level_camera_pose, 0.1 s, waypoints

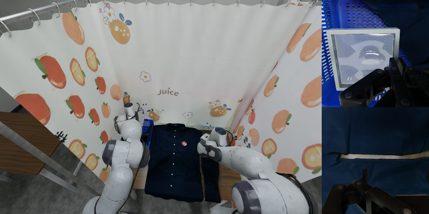R 346 1026 467, -3 100 0, -14 0 -99, 88. L -249 1046 718, 0 100 1, -9 1 -100, 8. Camera 1152, 0 71 70, 100 1 0
R587756367497600500486500401088 L438761430500600501491501400008

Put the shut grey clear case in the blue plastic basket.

R587756367497600500486499401088 L438770430500600500491500400000
